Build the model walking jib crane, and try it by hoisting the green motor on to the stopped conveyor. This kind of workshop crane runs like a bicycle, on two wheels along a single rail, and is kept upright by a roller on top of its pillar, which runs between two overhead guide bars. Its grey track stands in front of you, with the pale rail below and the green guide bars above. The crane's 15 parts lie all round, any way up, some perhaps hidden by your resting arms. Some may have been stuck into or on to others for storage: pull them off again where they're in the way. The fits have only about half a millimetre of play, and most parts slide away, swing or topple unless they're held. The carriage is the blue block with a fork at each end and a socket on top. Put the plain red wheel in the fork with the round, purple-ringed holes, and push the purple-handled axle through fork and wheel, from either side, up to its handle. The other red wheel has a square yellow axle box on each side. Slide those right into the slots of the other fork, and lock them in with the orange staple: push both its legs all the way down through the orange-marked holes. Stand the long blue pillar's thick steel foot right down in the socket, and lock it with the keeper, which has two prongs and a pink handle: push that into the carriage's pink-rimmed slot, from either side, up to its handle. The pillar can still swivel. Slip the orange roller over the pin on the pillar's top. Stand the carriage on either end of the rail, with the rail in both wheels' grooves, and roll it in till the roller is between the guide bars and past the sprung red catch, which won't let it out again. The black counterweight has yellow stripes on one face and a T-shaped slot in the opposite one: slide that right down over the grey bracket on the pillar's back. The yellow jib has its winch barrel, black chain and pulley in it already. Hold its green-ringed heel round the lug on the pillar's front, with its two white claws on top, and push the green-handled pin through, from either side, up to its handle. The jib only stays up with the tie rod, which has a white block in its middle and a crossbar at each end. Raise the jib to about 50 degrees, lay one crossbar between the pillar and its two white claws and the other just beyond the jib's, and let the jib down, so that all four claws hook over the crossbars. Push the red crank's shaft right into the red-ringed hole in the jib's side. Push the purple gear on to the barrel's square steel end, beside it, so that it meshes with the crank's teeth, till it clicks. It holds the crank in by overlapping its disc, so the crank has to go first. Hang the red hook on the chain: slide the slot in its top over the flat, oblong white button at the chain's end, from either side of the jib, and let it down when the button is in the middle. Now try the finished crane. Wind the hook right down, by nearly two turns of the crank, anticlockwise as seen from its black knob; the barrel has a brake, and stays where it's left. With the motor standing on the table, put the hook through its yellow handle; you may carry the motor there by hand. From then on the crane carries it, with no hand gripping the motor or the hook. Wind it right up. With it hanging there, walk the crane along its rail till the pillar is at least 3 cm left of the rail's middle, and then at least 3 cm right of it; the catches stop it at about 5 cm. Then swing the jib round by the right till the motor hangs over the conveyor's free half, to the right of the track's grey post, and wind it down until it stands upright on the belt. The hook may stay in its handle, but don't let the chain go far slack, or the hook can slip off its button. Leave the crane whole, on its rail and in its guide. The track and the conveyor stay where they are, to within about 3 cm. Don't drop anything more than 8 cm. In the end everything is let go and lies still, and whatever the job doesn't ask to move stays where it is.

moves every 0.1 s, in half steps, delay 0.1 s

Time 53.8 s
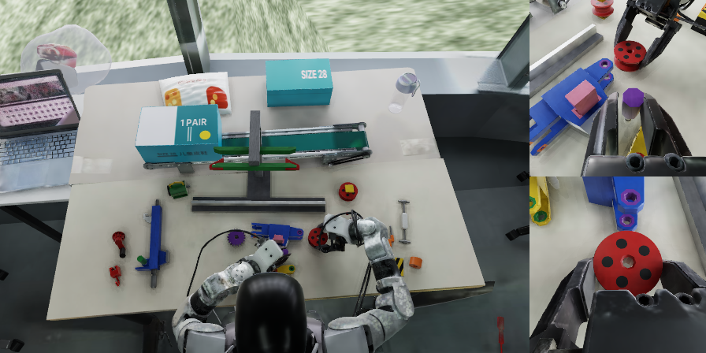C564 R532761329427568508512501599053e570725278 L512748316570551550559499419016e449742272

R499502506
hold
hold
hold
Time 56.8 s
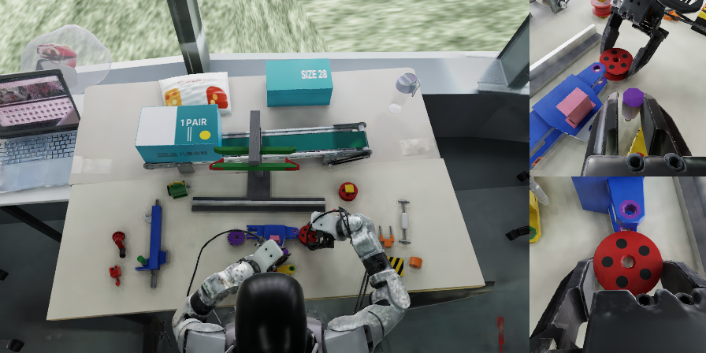C564 R526762331431572508511500599053e568725281 L512748316570551550559499419016e449742272

R481498501
R482498503
R482498503
R482498503
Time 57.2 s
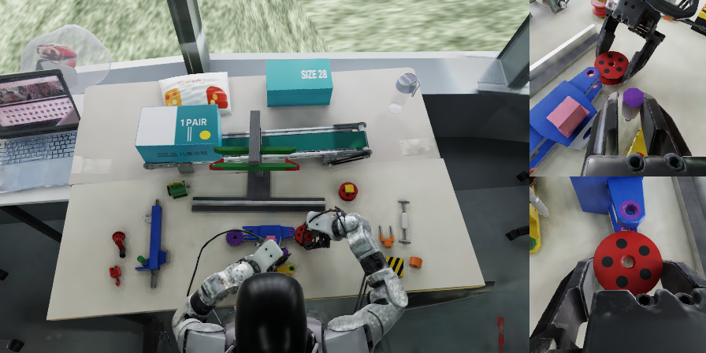C564 R523762331431572507511500599053e567725282 L512748316570551550559499419016e449742272

R484498501
R487498502
R488498501
R491500501
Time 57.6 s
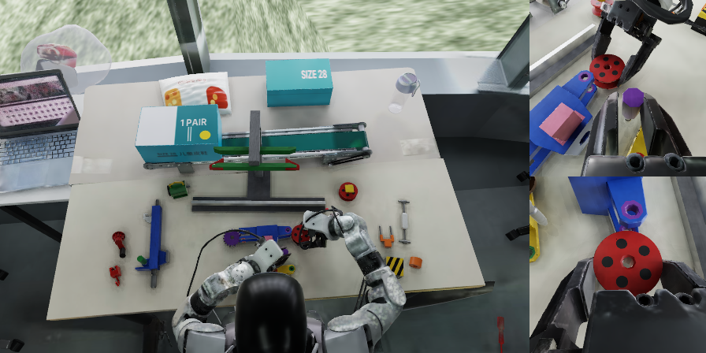C564 R521762331431572508511500599053e566725283 L512748316570551550559499419016e449742272

R494498502
R496498501
hold
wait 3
R501498504
